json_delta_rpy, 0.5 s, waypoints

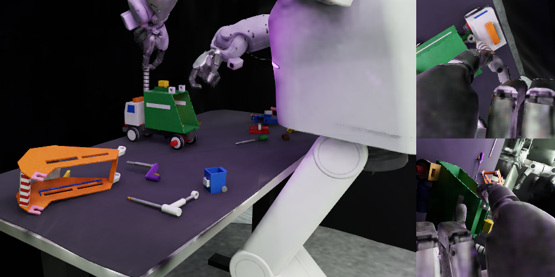R 485 -112 184, -49 69 -54, -82 -15 56, 25, tips -39 -78 199, -35 -109 197, -18 -75 99, 1 -78 91, 19 -87 80. L 615 16 237, 48 18 -86, 38 -93 2, 16, tips -41 83 194, -40 107 194, -17 75 101, 3 76 93, 21 82 84. Camera -227 922 338, 54 -80 -26, -83 -56 0

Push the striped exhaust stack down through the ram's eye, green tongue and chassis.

{"right": {"position": {"x": -1.0, "y": -0.7, "z": -1.5}, "rotation": {"roll": -0.3, "pitch": 0.2, "yaw": 0.1}, "grip": 0.29, "thumb": {"thumb_x": 0.1, "thumb_y": -0.4, "thumb_z": -0.1}, "index": {"index_x": 0.1, "index_y": 0.3, "index_z": -0.1}}, "left": {"position": {"x": -0.1, "y": 0.6, "z": -9.5}, "rotation": {"roll": -0.2, "pitch": 0.2, "yaw": 0.2}, "grip": 0.00, "thumb": {"thumb_x": -0.2, "thumb_y": -0.3, "thumb_z": 0.2}, "index": {"index_x": -0.1, "index_y": 0.2, "index_z": 0.1}}}
